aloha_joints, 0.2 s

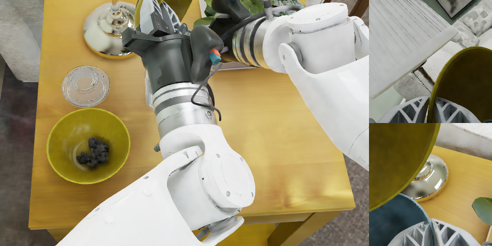R joints -46 -101 72 -38 -2 32 22, 651 98 152, 56 50 -66, 57 -81 -14, 5. L joints 62 -54 -25 -92 -23 22 63, 600 173 308, 98 19 3, 17 -75 -64, 4. Camera 144 178 835, 44 -7 -89, -4 -100 6
[1.087, -0.944, -0.439, -1.612, -0.397, 0.382, 1.103, 0.04, -0.795, -1.761, 1.249, -0.665, -0.029, 0.562, 0.377, 0.05]

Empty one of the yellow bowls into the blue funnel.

[1.089, -0.941, -0.442, -1.618, -0.399, 0.382, 1.108, 0.00, -0.795, -1.761, 1.249, -0.665, -0.029, 0.562, 0.377, 0.00]
